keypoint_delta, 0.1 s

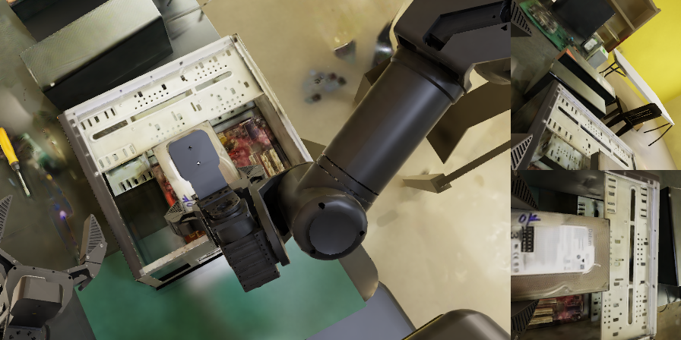R -69 766 197, -25 87 42, 87 1 50, 99. L -295 722 172, -7 31 95, 82 56 -12, 108. Camera 954, 0 96 29, 100 0 0

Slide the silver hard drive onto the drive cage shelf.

R500502501537501521466499480 L500500500499500500499500500
